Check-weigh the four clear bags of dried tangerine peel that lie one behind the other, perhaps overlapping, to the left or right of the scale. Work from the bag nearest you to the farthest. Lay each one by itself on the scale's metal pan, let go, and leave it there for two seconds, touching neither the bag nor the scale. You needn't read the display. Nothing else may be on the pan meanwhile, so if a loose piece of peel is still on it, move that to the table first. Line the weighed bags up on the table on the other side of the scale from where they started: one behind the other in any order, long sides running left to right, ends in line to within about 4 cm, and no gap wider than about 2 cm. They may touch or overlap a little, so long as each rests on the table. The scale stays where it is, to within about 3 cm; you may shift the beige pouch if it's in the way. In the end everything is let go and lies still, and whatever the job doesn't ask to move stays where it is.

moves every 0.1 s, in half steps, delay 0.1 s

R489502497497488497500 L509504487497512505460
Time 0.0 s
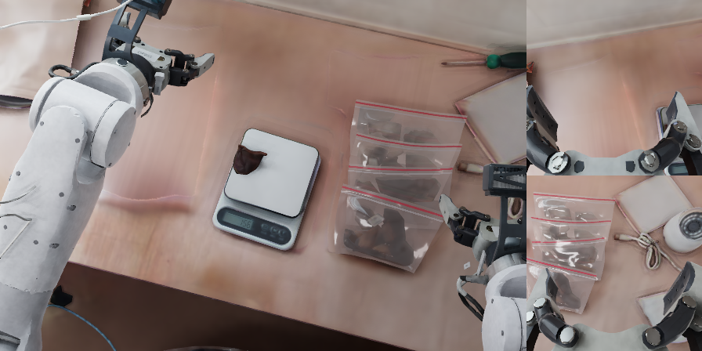C572 R580724318506559580600500492127e562717196 L470711372531558575592500461126e419703259

R476502496494476491500 L519508477494524508460
R474502494493470487500 L524508471494530510460
R468502496493466487500 L523508469495534512479
R469504493491466488500 L523510469495534512491
R470504495491468488500 L523510469495532512500
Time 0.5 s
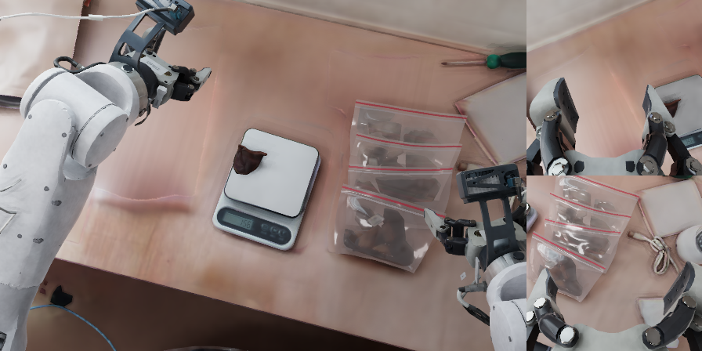C572 R572725316490565576598492520127e570715197 L476714365545565561578505438077e414701261

R472502495493468487500 L525512469493532512500
R470504495493466487500e555482515 L523512469493534512500
R470504495491466488500e562478517 L523510469493534512500
R471506493490466486500 L521512470493532514500
R472504495492468485500 L523512469495532512500e476472535
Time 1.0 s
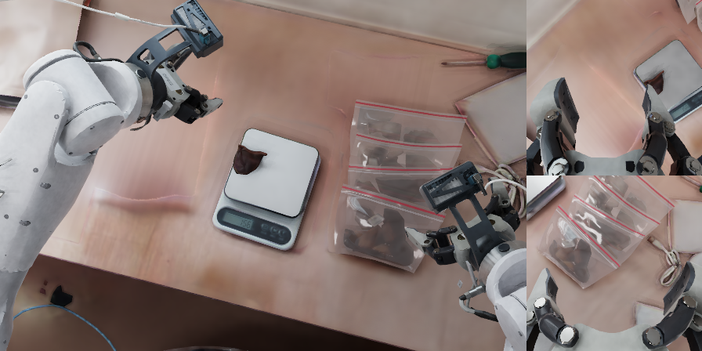C572 R564726314476572565586484549127e582711201 L483717356553574541554507416077e411697267

R470504495493468487500 L525512469493534512500e473466538
R468502496491466488500e563464529 L521514470493534514500
R470504495491466488500e571456534 L523512469493534514500
R476504494492466485500 L523512469493534512500
R471504493493466487500 L524510471495532512500e487458545
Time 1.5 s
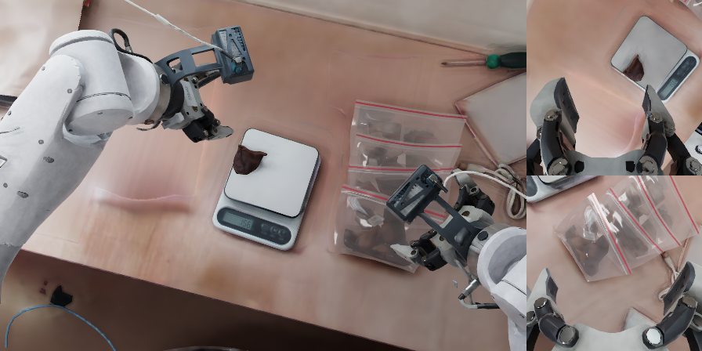C572 R555727312466579550565481574127e594704209 L489720347555582518525505403077e408690275

R476504496493472489500e540464537 L519508479496526509500e480454542
R481504499494478491500e544460534 L508510483496520509500
R485504498495478489500 L511508485496518507500
R481502497496478491500 L511508485498516507500e495470528
R489500499497488495500e524470521 L510504491499510504500e486466524
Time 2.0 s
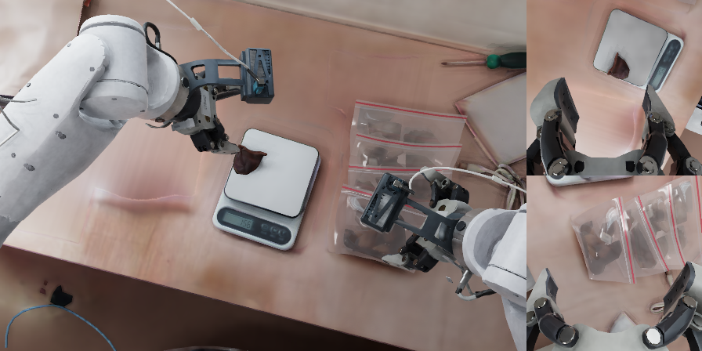C572 R549728311463585538545481587127e600698217 L494722341552585505506502400077e407683283

R490500501497490497500e530464521 L502506493500508506500
R493504498496486493500 L506504490497510505500
R489504497497486495500 L508504490497512503500e495470522
R489502497497486495500e516474523 L508504490497512503500e492464525
R487502497497486495500e520466528 L502506491500512506500
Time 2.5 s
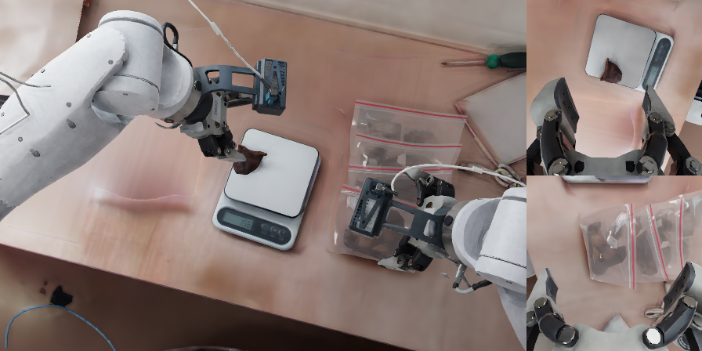C572 R545728310461587531534482593127e604693222 L495723339549587499496500400077e406677287

R494502500496488493500 L506504492499510504500
R496502499497492497500 L505502495
Le496484509
Le494484508
hold
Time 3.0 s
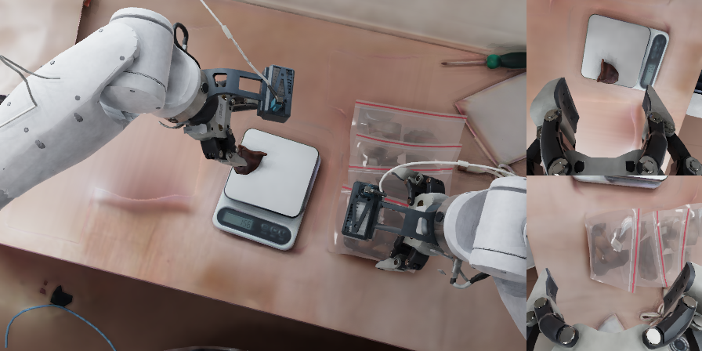C572 R545728310462589527528483595127e605690226 L496723338547588496492500400077e406674290

hold
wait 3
R505520503498504490500
R510542506495506479500
R508556506491506473500
R508560506491508473500e491488539 Le492478510
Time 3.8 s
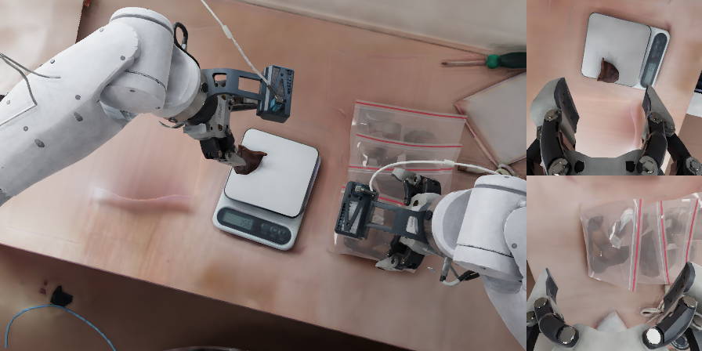C572 R547736311475593525529483594127e603691229 L496723338547588496492500400077e406673290

R510560506491508473500e494482541 Le490474511
R516560504492506469500 L495502503
R507560502495504479500
R500560498495502489500
R503556495497502495500e504488509
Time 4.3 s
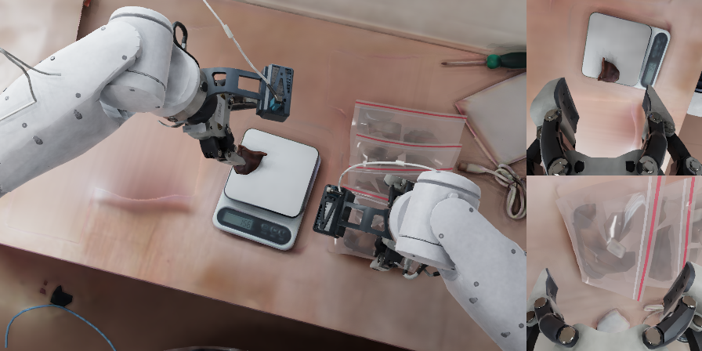C572 R549750312495598521530481593127e599690236 L496723338547588496492500400077e405670291

R498552492e510482508 Le494480508
R506534482 Le494480508
R498520468500496498500
R488510453500490500500
R486506446500488500500e526486479
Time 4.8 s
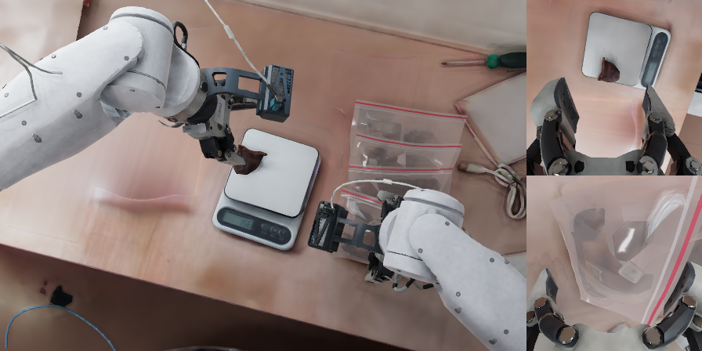C572 R547758308495598520529482594127e601689235 L496723338547588496492500400077e404669292

R487504441500494500500e526482479 L505518503501504504500
R489500441 L506536509500508508500
R485500440 L510548508501510510500
R484502436 L509552512503510512500
R484502436 L509554510501510512500e537496517
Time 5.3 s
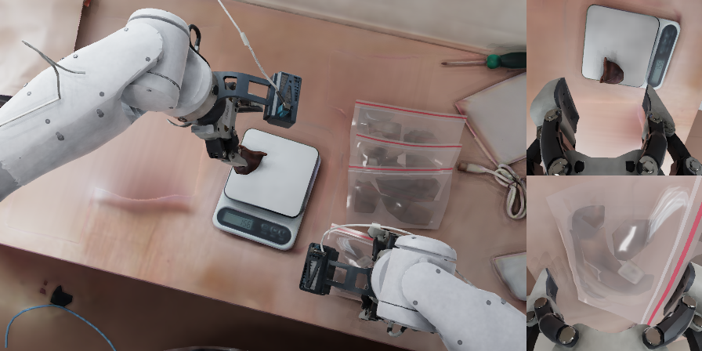C572 R544758294494598521525481595127e605687230 L497731340542591495486500401077e409670294

R486500437e516488481 L509552510501510510500e538492519
R492500461e513484495 L502530508502508508500
R495500474 L501526504500506506500
R496498478 L504532507501506506500
R497500482 L503524503
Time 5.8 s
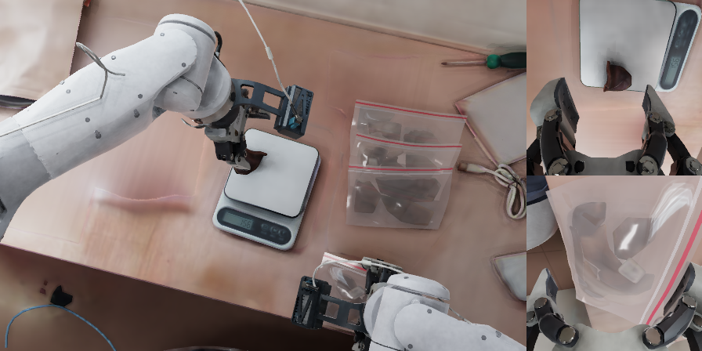C572 R541758283494598520525482595127e608685226 L498742342534594493479500402077e416669297

R498502484 L502518500e504486509
R497502480e507488502 L500518500e502482510
R496502491512496505500e519480485 L495520503
R498500509526492512500 L495520503
R505500503517496508500 L500512500
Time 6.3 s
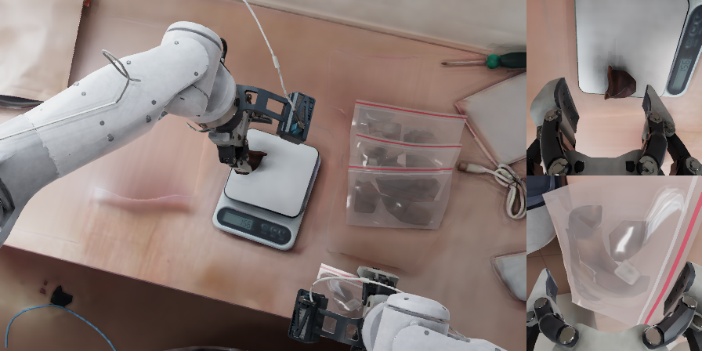C572 R539758282489595530523473593127e610683223 L498746342534594493479500402077e419668298

R503502497512496507500 L500512498
R498500509521496511500 L500514498e502484508
R500504502518496508500 L500514498e502480510
R500504500517496508500 L495512503
R500502506521494511500 L497512503
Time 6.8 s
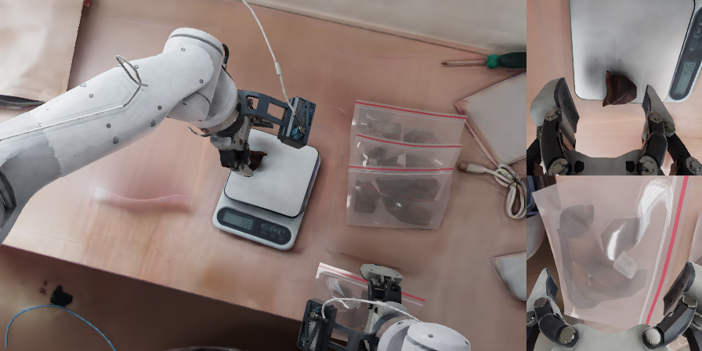C572 R539758284480587545522460589127e614680215 L498749342534594492478500402077e419667299

R502504501518496508500 L500512500
R503506495507500502500 L500508498
R503504495 L498504499e501490506
Le501490506
L497500503
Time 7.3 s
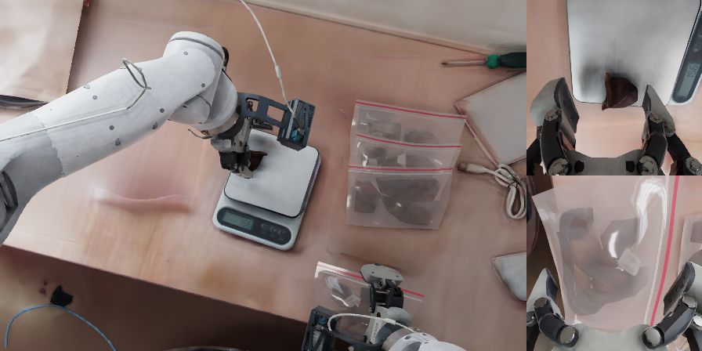C572 R539758285476583551522453586127e615679212 L498751342533594492478500402077e420667299

hold
hold
hold
hold
hold
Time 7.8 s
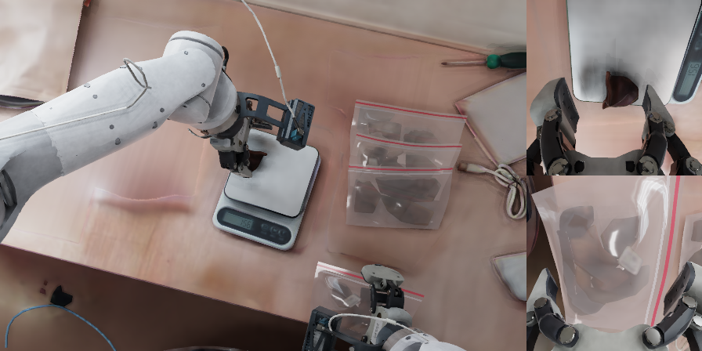C572 R539758285477583551523454586127e615679212 L499751342533594492478500402077e420666299

R500500500500500500460 L500500502500500500460
R500500500500500500460 L500500500500500500460
R500500500500500500460 L500500500500500500460
R500500500500500500460 L500500500500500500460
R500500500500500500460 L500500500500500500466
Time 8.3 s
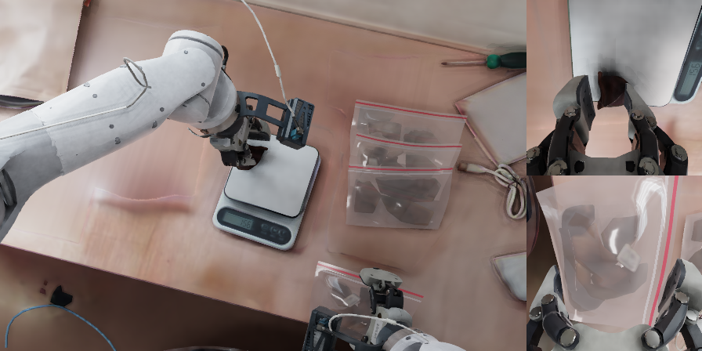C572 R539759285477583551523454586113e615679212 L499750342534594493478500402022e420666299

R500500500500500500460 L500502498498500500479
L497506497498500500481
L497506497500500500482
L497506497500500502482
L497506495
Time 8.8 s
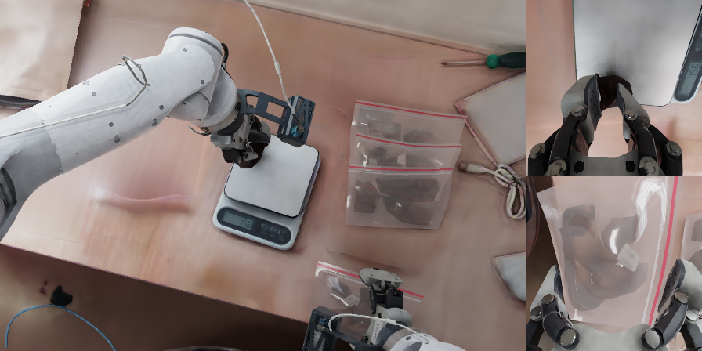C572 R539759285477583551523454586112e615679212 L499750343534594493478500402018e420666299

L497506495
L497506495
L497506497
L497506497
L497506495
L497506495
L497506495
R499480502 L495480497
R497460505 L495454497
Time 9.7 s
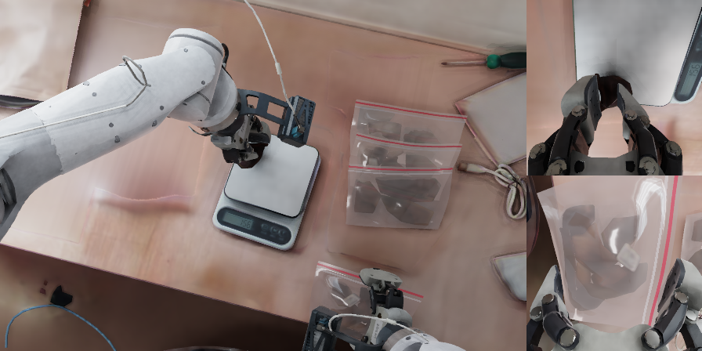C572 R539758284477583550523454586112e615679212 L499749342534594492479500402014e419665299

R482448525 L480456503500500500487
R470446543500498502490 L467470506501502498489
R469454541 L462486506500500500489
R470456545 L458494507500500500489e471476499
R464458546 L448496505e466474496
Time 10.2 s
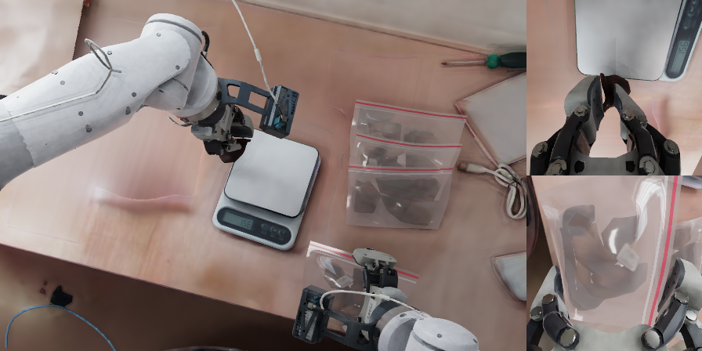C572 R534747291476584549523455587112e614680218 L491742343534594492478500402011e412661299

R463460551 L432500509
R470468545500498502490 L436502508
R472476542 L438502508
R473478546 L437502506
R468484543 L438500508500502500490e469478491
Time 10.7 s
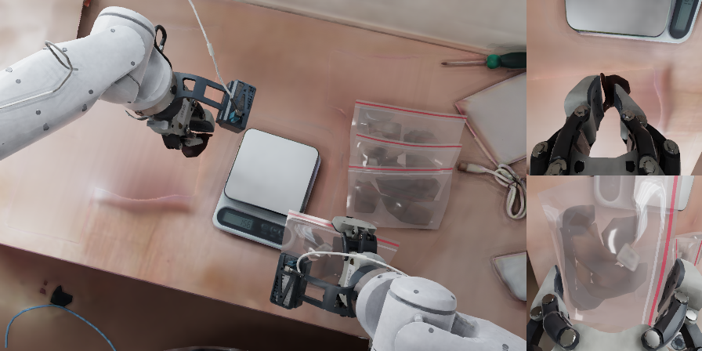C572 R526740302475584549522456587112e608683229 L474742346533594493478500402011e403657296

R468488543e467522539 L440502507e473474492
R468492543498500500490e464520538 L434502509
R468496543 L432502509
R468498545 L434502509
R468498545 L436502508e485460500
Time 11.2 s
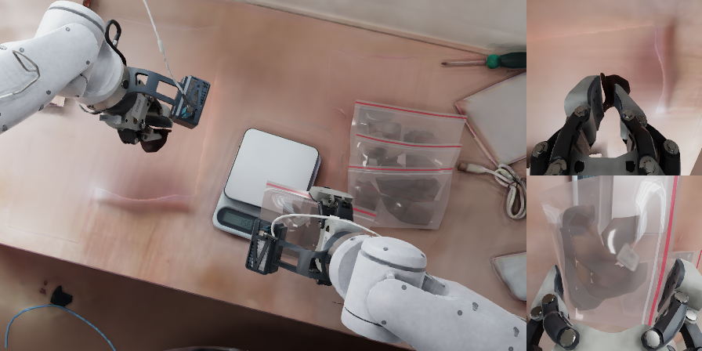C572 R519739311475584548522457587112e601687238 L460742347534594492476500403011e396653294

R470502543500498500490 L432500509499502502490e488454503
R470502543 L429500512
R470506543 L431502512
R467508541498500500490 L431502512
R469512541 L432502509
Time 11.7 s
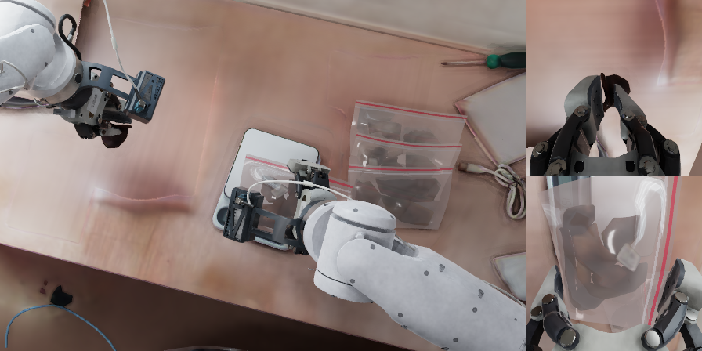C572 R511741323475585547522458588112e591688248 L443743350534594491475500403011e393645293

R469514541 L432500509
R475516533 L438510510
R483514523498498500490 L445520510
R491508513 L466518505
R492508510 L485522500e516492513
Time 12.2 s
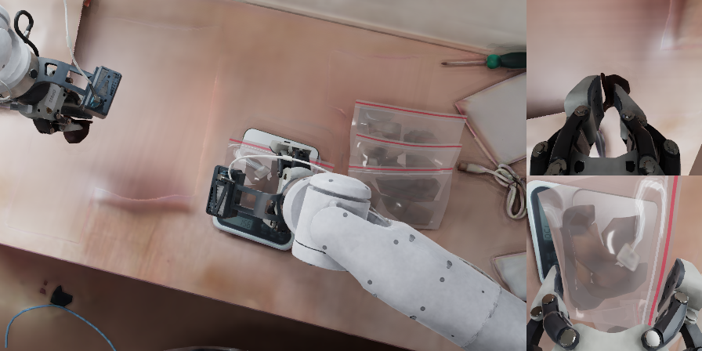C572 R506744330475585546522459588112e584689253 L429745352533594491476500403011e392643293

R490510509 L496528499e523494517
R491514506 L489528499
R493516504 L494524500
R494510501 L500516500
R496510501 L500514498
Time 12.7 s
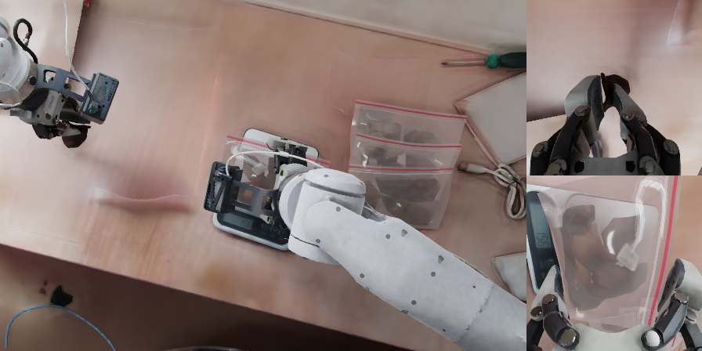C572 R505747331474585546522459588112e583690254 L428751352533594491476500403011e395644295

R494510501 L500514500e518496512
R496512499 L500516498e520494513
R496510499 L496516499
R496512499 L498514500
R496512499 L502516500
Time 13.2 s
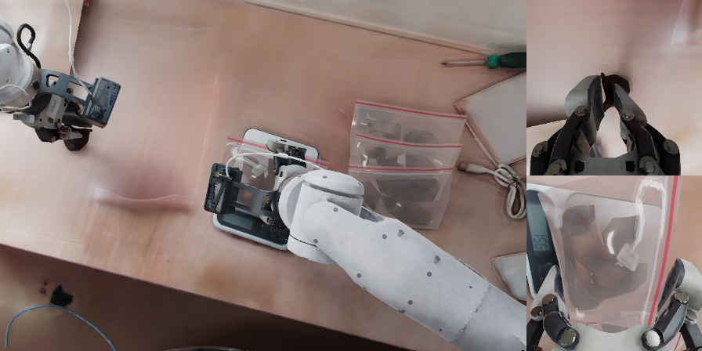C572 R505750332474585546522459588112e582690253 L428754352533594491476500403011e398644297

R496508499 L500510498
R496502499 L500504498
R496500499
R496500499
R496500499
R496500499
hold
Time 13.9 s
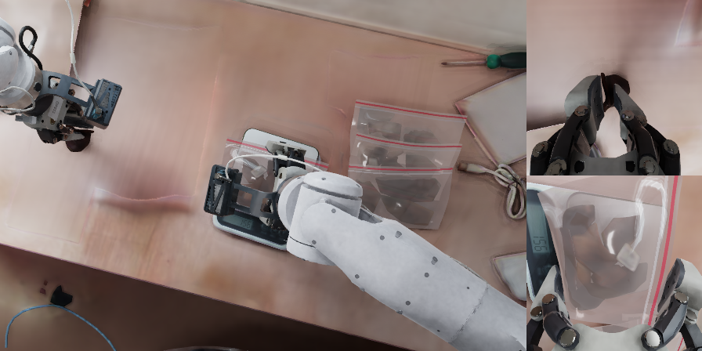C572 R505751332474585546522459588112e582691253 L428755352533594491476500403011e399645297

hold
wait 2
R500494498500500500516 L500498498500502500540
R499490496500500500516 L500492498500502500540
R499472490500500500513 L506464499500500498540
R502454485 L513438501501500498540
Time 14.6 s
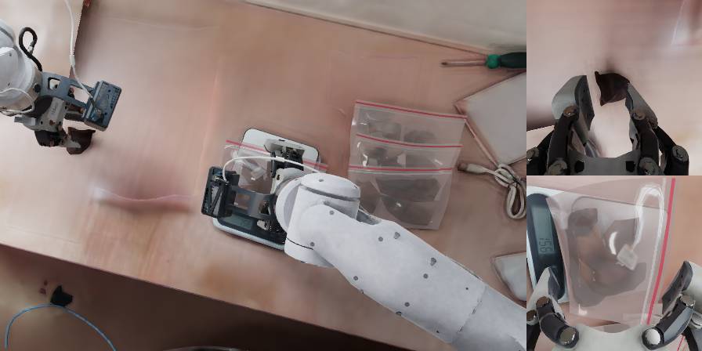C572 R504749330474585545521459589126e583690253 L428753351533594490475499403050e398643297

R514452490500498502500 L534434497505502495540
R526462495499496502500 L555440490507502494540e485448491
R537468499498496500500 L563444486506504492540e490448492
R523476502 L537464491503504497533
R530482503498498500500 L534466489503502497519
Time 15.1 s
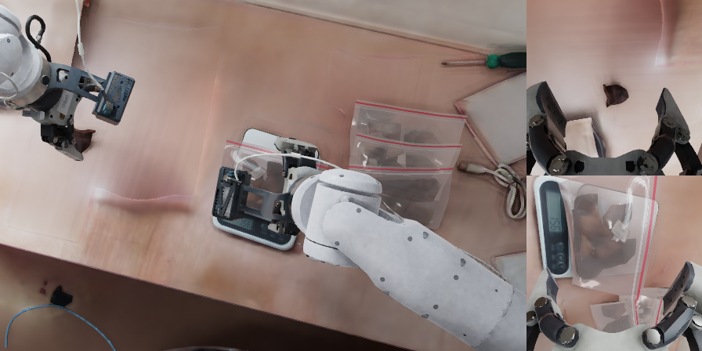C572 R508740328472586544519460590126e588687252 L438740349536593493474503404118e393633294

R541486498497496503500 L548460486505502495507
R536488503 L543464491505502495500
R537492501496496501500 L545472491505502495500
R545492497494492501500 L552474487507502494500e504474501
R549492506496496501500 L564478484506504492500e509476504
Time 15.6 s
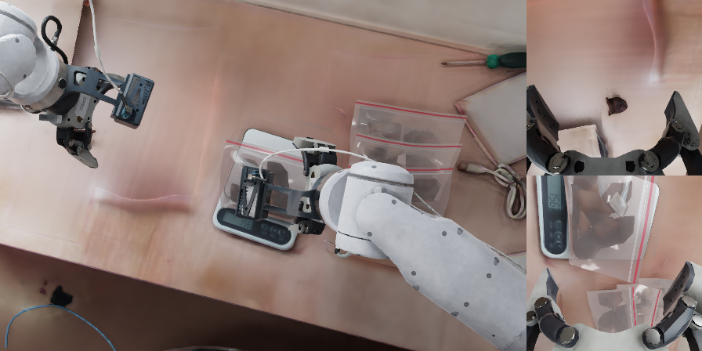C572 R517739327468587538515465592126e594685249 L449734345540592497474508404124e392629293

R534496504 L559486481507506494500
R525498502499498502500e511502487 L561494480507504494500
R527498499498496500500 L565492481506504492500
R527498501498498500500 L567494479504504493500
R527498501498498500500 L564496477505504495500
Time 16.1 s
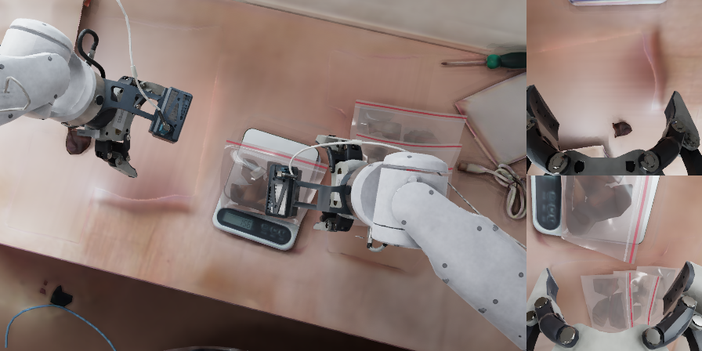C572 R524738327466587535512467594126e598683246 L464732341544590501472515405124e394627294

R527498501498498500500 L564496477507504494500
R527498501498498500500 L565496479506504492500
R527498501498498500500 L564498477504504493500
R530498503497498503500 L564496477505504495500
R530498503 L564496477505504495500
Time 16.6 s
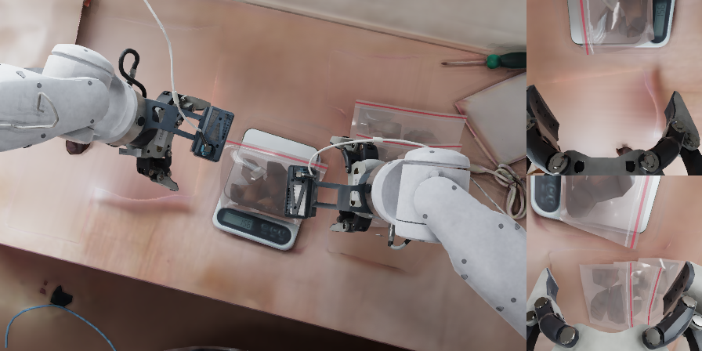C572 R529739326464587532510469595126e601681244 L479732336549587505471521407124e398628297

R530496503498498500500 L565496479504504493500e513518511
R527496501e516476498 L563496480506504492500e513522509
R528496503498498500500e516474500 L565496479506504492500
R521500501 L541496483
R527482499498498500500 L532480488501502498500
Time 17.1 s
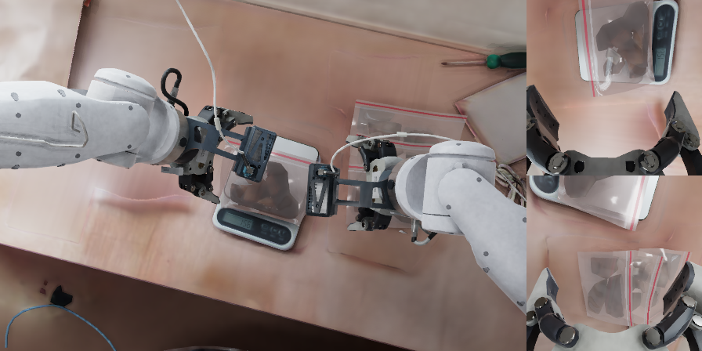C572 R535738326463588530508471595126e604677243 L494732331554584507469527409124e403631300

R539464498496496501500 L535462491503500497500
R550452504498496500500 L548448488505502495500
R549452504498496500500e526452495 L547448488505504495500
R532472504e518464497 L529468493505504497500
R517490504 L512486499
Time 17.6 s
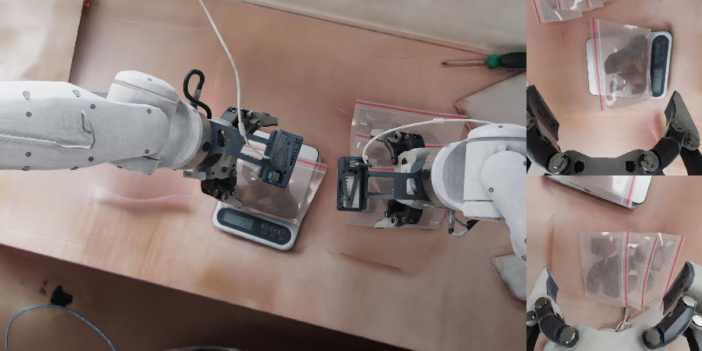C572 R543729326460588526505474596126e608672242 L502724329556583509469530410124e405629300

L502496501
L502496501
L502496501
L502496501
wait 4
R513518501496502491494
R525538502493504481494
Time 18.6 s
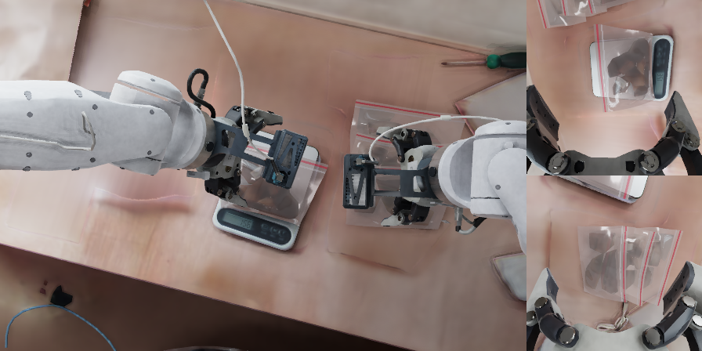C572 R545731326463590525505475597124e608670243 L502723329556583509469531410124e405628300

R530550503490504478500
R532554504490504476500
R532554504490504476500e481488532
R532556502489506474500e480486534
R527556501493504479500
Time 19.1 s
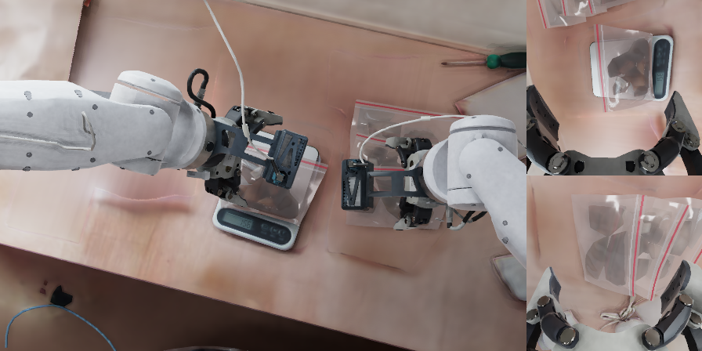C572 R554744326485597517504483598121e604670248 L502723329556583509469531410124e405628300

R516558500497502488500
R507556496
R500554492
R495538481e500500500
R496526468498504500500e511492493
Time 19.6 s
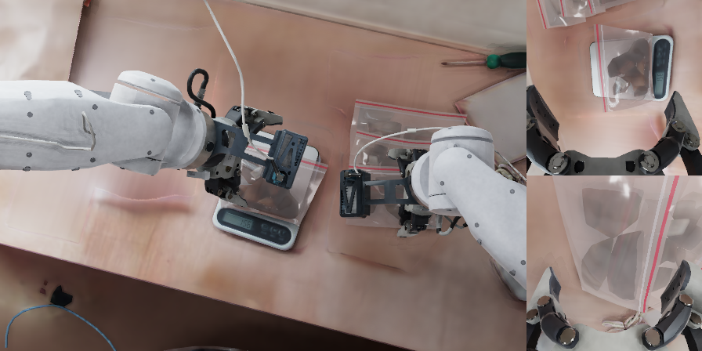C572 R555756325490598517505483598121e602672249 L502723329556583509469531410124e405628300

R498516451498508499500
R496512443498512499500
R490510437498512500500
R488506435498514500500
R486502436498514500500 L501514498502498501500
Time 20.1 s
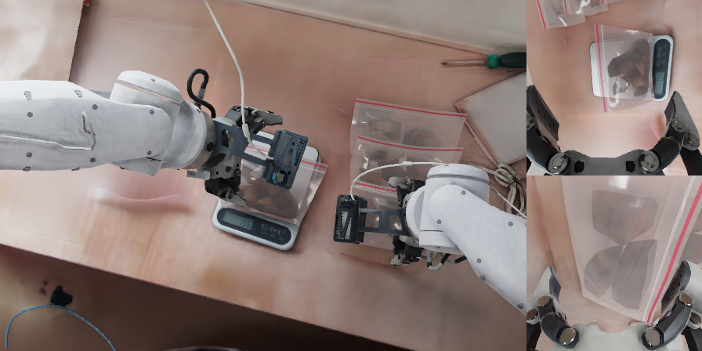C572 R555758312492598517516484597121e607672244 L502723329556583509469531410124e406629301

R484502438498512500500 L503530497505496505500
R482502438498510500500 L503544489504496507500
R482502438500510502500 L503548489504496507500
R482502437e512514466 L503550489506496509500
R484504436 L504550491506496509500
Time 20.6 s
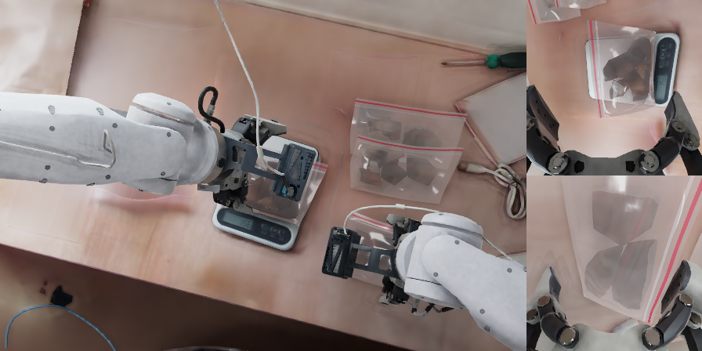C572 R551758297494598518525484595121e611673236 L504732328551584517471535411124e410632303

R480502439 L504550493506496509500
R481500441 L503550495508494508500
R482502438 L501546498505496505500e516536506
R483502442 L500540500e511534501
R490502461 L499526502
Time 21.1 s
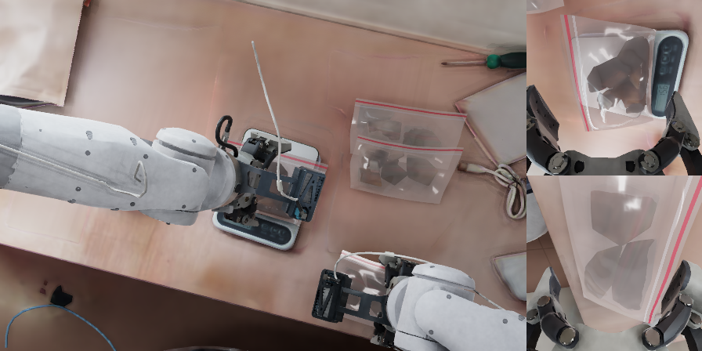C572 R547758283493598518526484595121e613674229 L505743327546586523472538412124e415638305

R493502471 L501516504
R493502473 L501516504
R493502471 L501518506
R494502475 L501518506
R497502495514496505500 L500518506
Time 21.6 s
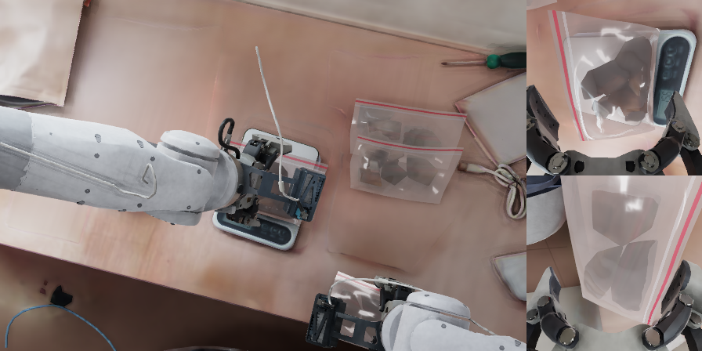C572 R545758276493598518525484595121e615674225 L506746329546586523472538412124e417641305

R496502509528492511500 L499518504
R500504500517496508500 L499512502
R500506498515498509500 L499512502
R495502512528494511500 L499516504
R500506500518496508500 L497514503
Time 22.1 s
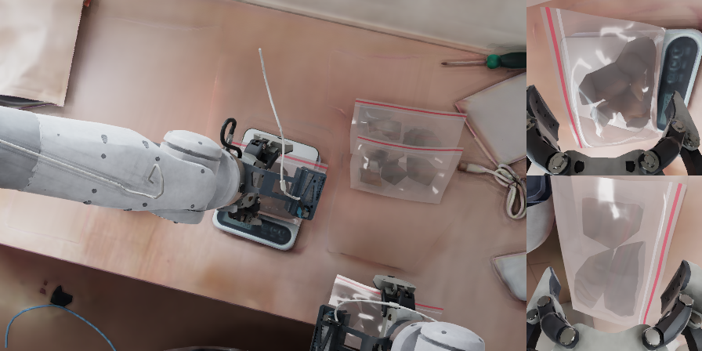C572 R545758280483590540522464591121e617672217 L506749330546586523472538412124e419643305

R500506498517496508500 L497512505
R499502513526494512500 L500514506
R502506501517496508500 L499512502
R505508495 L498508499
L498504499
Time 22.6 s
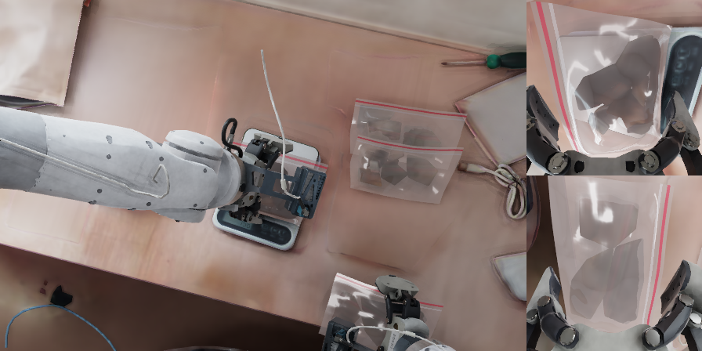C572 R544759281476582551522453586121e619671211 L506751330546586523472538412124e420644305

L498504500
L498504500
hold
hold
hold
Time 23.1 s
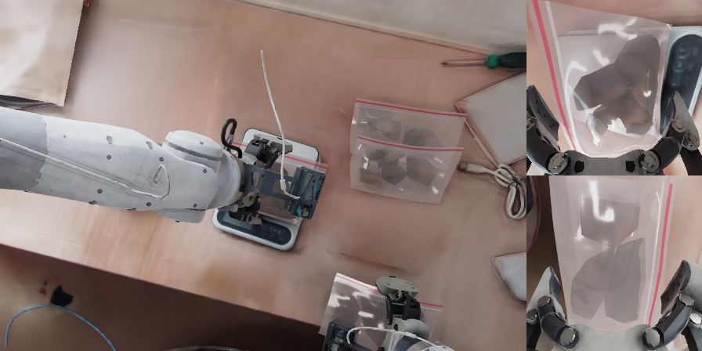C572 R544759281476582551522453586121e619671211 L506752330546586523472538412124e420644305

hold
R500500500500500500460 L500500500500500502460
R500500500500500500460 L500500500500500502460
R500500500500500500460 L500500500500500500460
R500500500500500500460 L498500499500498500460
R500500500500500500460 L498500500500498500460
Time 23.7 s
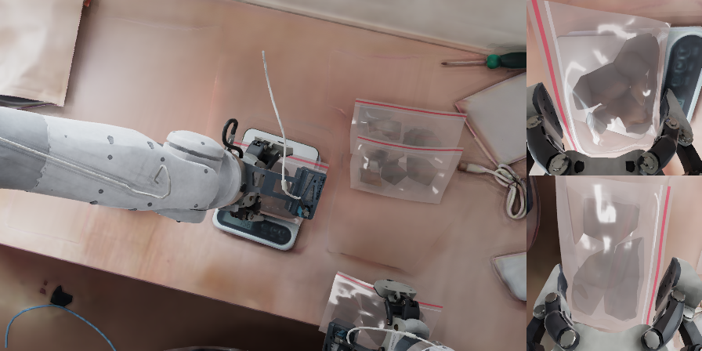C572 R544759281476582551522453586105e619670211 L506751331546586523472539412112e419644305

R500500500500500500460 L498502500500500500460
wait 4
R495474505 L497478503
R492450510 L495454505
R477440531 L491458521500500500490
R468446545500500500490 L488478532
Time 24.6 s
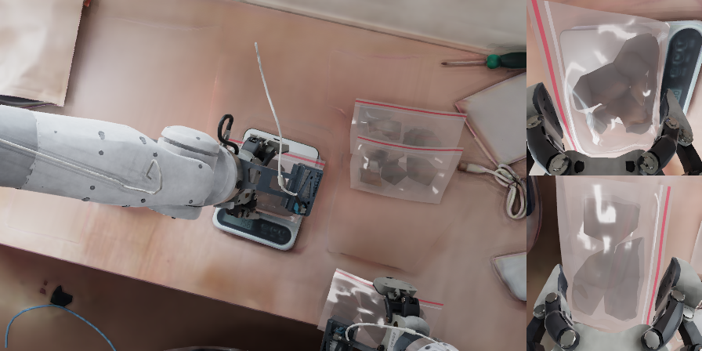C572 R543752283476583550523454586105e619670213 L504746331545586522471537412112e417642305

R460448552 L481490538498498500490
R474464536 L488492526
R475470533 L484494533
R468468537 L474498544498498500490
R461464551500500502490 L463498559
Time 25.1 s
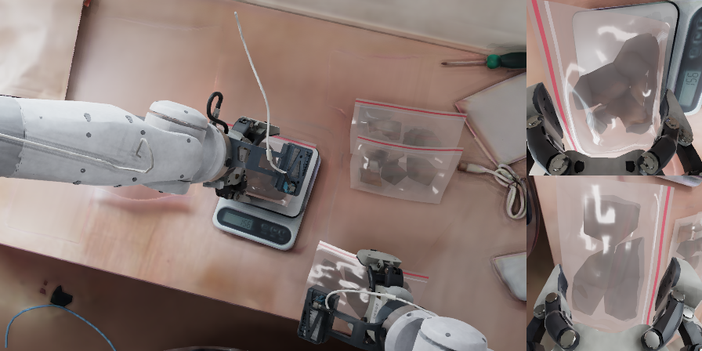C572 R535744292476584549522455587105e616672223 L499746339544587520472535411112e415640305

R464470553 L465496558498496500490e486506495
R464478555 L465496556e486508495
R462484553e467524550 L467496558
R461492551500498500490e464526546 L467498556498498500490
R459496550 L465498556
